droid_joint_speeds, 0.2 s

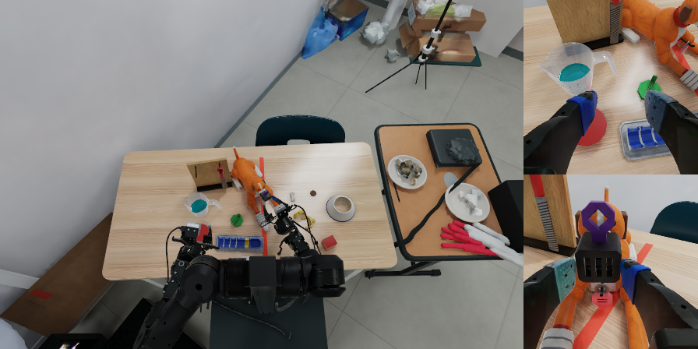R joints 11 7 -32 44 9 6 40, 357 -21 115, 87 50 -2, 50 -87 0, 36. L joints 56 -38 -16 123 -35 -1 6, 223 215 203, 86 -18 -47, -20 -98 1, 39. Camera -122 -6 1276, 46 1 -89, -2 -100 -1

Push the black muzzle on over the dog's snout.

[0.08, -0.03, -0.05, -0.09, 0.04, -0.01, 0.01, 1.00, 0.00, 0.00, 0.00, 0.00, 0.00, 0.00, 0.00, 0.59]
